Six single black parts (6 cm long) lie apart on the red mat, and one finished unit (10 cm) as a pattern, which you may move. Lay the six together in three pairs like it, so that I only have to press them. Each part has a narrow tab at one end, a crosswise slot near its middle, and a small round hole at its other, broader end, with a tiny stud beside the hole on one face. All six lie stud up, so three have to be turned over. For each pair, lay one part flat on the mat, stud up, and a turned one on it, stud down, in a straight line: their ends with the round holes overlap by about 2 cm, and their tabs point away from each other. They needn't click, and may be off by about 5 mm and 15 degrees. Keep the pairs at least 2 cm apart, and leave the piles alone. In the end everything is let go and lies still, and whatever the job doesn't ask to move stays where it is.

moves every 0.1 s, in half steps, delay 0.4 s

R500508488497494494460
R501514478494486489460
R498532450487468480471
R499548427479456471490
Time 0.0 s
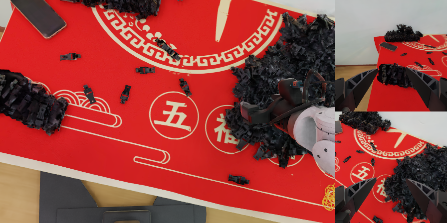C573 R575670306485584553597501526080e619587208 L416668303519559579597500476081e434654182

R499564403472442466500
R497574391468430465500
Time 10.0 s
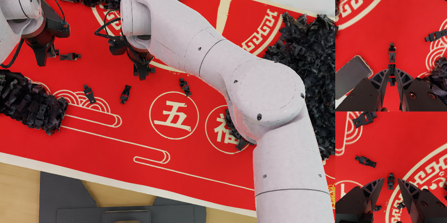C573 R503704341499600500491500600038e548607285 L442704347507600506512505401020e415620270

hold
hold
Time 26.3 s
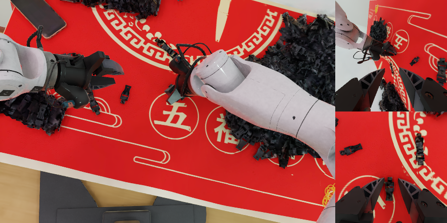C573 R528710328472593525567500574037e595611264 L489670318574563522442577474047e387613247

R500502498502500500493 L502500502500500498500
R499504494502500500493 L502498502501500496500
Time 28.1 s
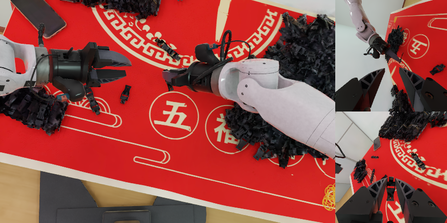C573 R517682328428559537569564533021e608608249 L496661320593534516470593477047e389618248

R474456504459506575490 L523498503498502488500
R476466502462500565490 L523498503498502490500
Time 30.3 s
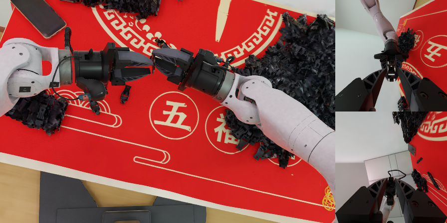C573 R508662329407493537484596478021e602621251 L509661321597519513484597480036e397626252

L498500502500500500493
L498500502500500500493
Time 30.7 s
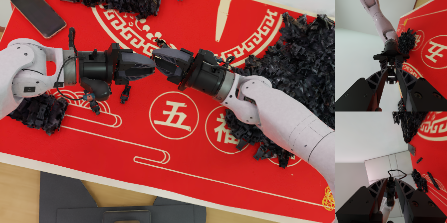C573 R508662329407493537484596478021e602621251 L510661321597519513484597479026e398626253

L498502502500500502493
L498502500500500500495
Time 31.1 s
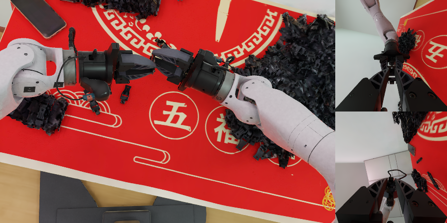C573 R508662328407493537484596478021e602621251 L510661321597518513485597479020e398626253

R500498500500500500528 L498502502500498500490
R500498500500500500528
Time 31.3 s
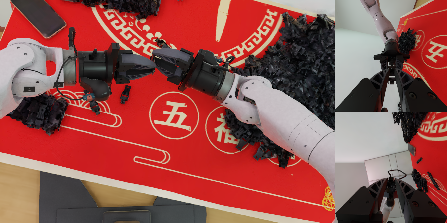C573 R508662328407493537484596478021e602621251 L510661321597519513484597480020e398626253

R504500499500500500520 L486502498501500506490
R510500496 L471502496504500510490
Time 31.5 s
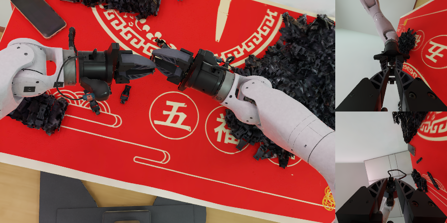C573 R508662328407493537484596478021e602621251 L510661321597518513484597480020e398626253

R519502493 L459518506511502531490
R526504488 L453538511518502552490
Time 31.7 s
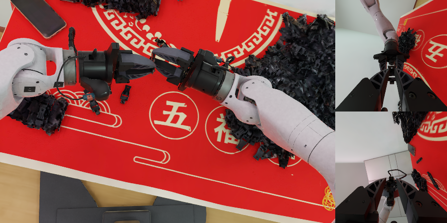C573 R508662328407493537484596478045e602621251 L510661321597519513484597479019e398626253

R536506484 L461548520525508569490
R542506481 L469562521527514579490
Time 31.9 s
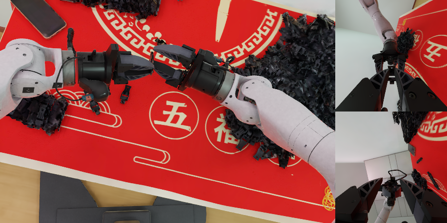C573 R509662328407493537484596478048e602620251 L507662321597521513481596480019e397625252

R544506481 L484564525525520581490
R544506481 L492564524521524582490
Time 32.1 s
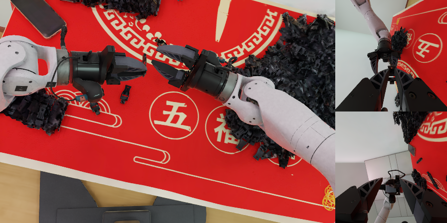C573 R511662328407493537484596479048e603620250 L503667322591538515464592486019e395621253

R544506481 L498570527517528580490
R544508481 L500576528510530579490e622498578
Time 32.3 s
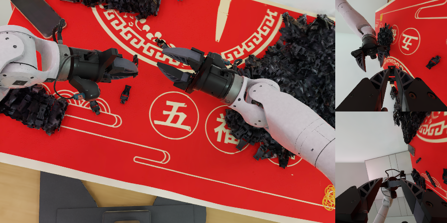C573 R515662326407493537484596479048e605619248 L498675324577562515437578495019e396618256

R538508484 L504574524505528570490e630506565
R534508487 L513570518501524559490
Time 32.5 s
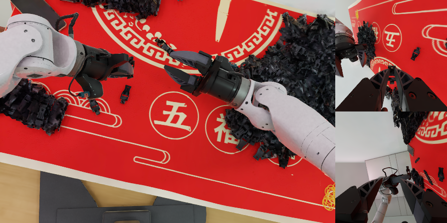C573 R519662324407493537484596479048e606618246 L496683326556582515417556505019e402615263

R525506490 L508556513500516538490
R517506493 L509538507501508518490
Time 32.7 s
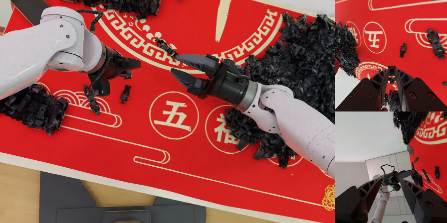C573 R523662322407492536484596479048e608617244 L493692329530594513405528516019e412615271

R507504495 L501520504501502506490
R503504495 L500508500
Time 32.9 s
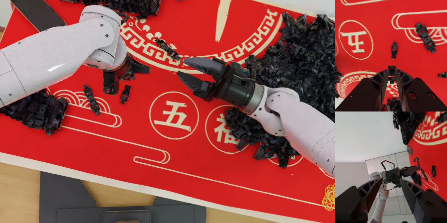C573 R527662321407492537484596479048e608616243 L494699330511599512403507525019e424615276

R501504496
R500502498
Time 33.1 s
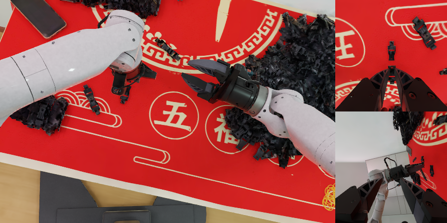C573 R528663321407493537484596479048e609615243 L495703331504599512404500528019e431616277

hold
hold
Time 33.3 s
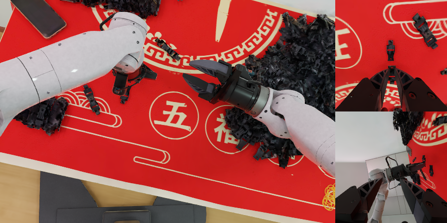C573 R529663321407493537484596479048e609615242 L495704331503599512404500528019e432616278

hold
hold
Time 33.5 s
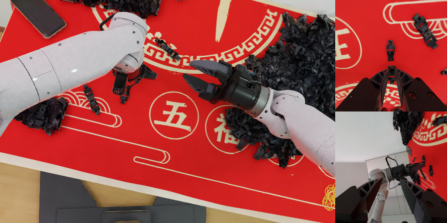C573 R529663320407493537484596478048e609615242 L495704331503599512404500528019e432616278

L499504492
L497508482
L495516479
L493522479
L496524485498502500490
L498524488e500496502
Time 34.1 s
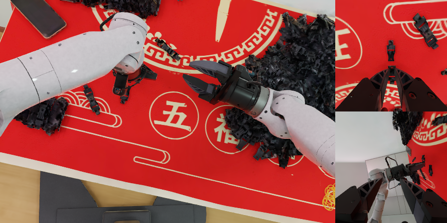C573 R529663320407493537484596478048e609615242 L495704330504599512404500528019e431617277

L497516494e501492504
L496508501
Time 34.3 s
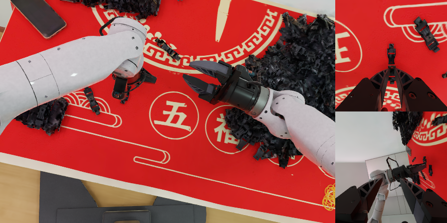C573 R529663320407493537484596478048e609615242 L494706329503599512404500528019e430618277

hold
hold
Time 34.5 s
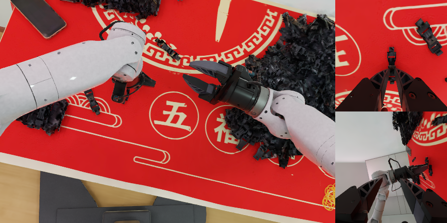C573 R529663320407493537484596478048e609615242 L494709327504599511404501529019e430618277

hold
hold
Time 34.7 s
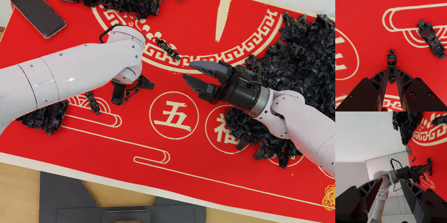C573 R529663320407493537484596478048e609615242 L494710327504599511404500529019e430617277

L500500500500500500525
L500500500500500500525
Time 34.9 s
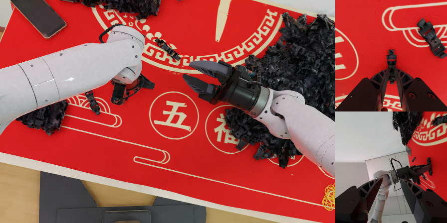C573 R529663320407493537484596478048e609615242 L494710327503599511404500529019e431617277

L500500500500500500518
hold
hold
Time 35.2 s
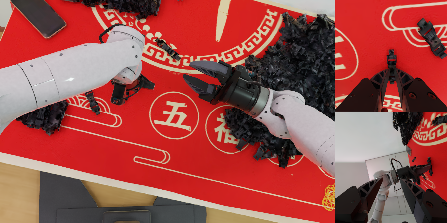C573 R529663320407493537484596478048e609615242 L494710327503599511404500529025e431617277

hold
hold
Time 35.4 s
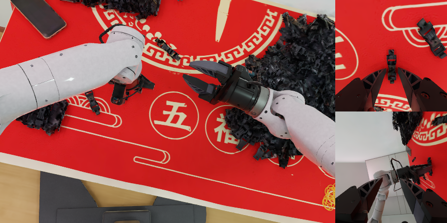C573 R529663320407493537484596478048e609615242 L494710327503599511404500529042e431617277

L500480502
L501460504
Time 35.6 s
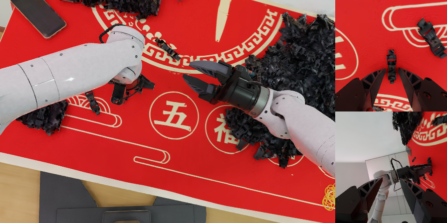C573 R529663320407493537484596478048e609615242 L494710327503599511404500529043e430617277

L502420516
L504390528
L505404534
L505432530
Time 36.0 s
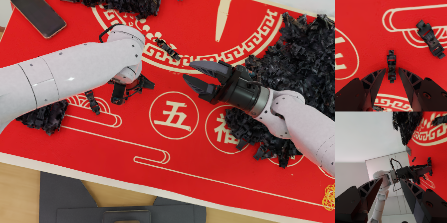C573 R529663320407493537484596478048e609615242 L494707327503599511404500529043e430616277

L502468514
L501486508
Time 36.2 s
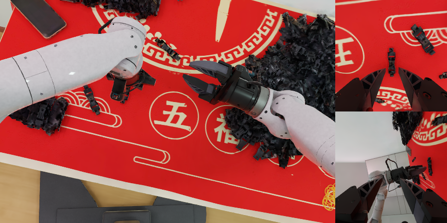C573 R529663320407493537484596478048e609615242 L494697328503599510404500529043e429612279

hold
hold
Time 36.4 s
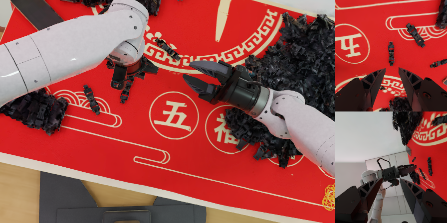C573 R529663320407493537484596478048e609615242 L494690331503599510404500529043e429608280

hold
hold
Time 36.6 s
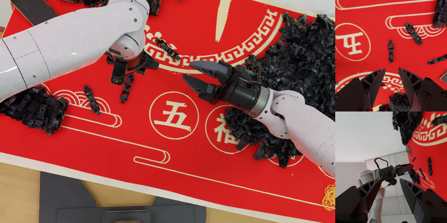C573 R529663320407493537484596478048e609615242 L495689332503599511404500529043e429607280

hold
hold
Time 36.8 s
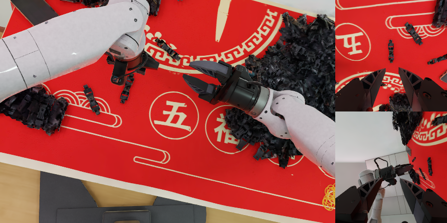C573 R529663320407493537484596478048e609615242 L495689332503599511404500529043e429607280

hold
hold
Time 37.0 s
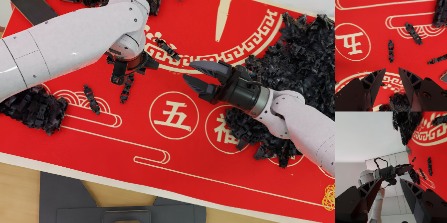C573 R529663320407493537484596478048e609615242 L495689332503599511404500529043e429607280

hold
hold
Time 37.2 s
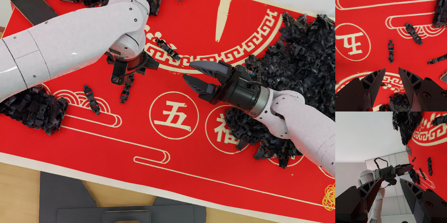C573 R529663320407493537484596478048e609615242 L495689332503599511404500529043e429607280

hold
hold
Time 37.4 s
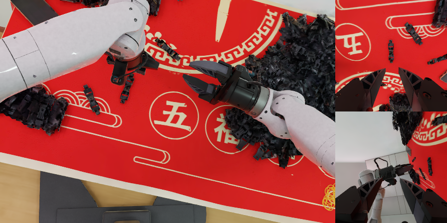C573 R529663320407493537484596478048e609615242 L495689332504599511404500529043e429607280

hold
hold
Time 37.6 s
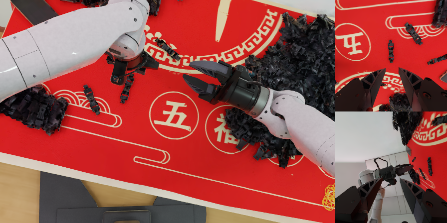C573 R529663320407493537484596478048e609615242 L495689332503599511404500529043e429607280

done
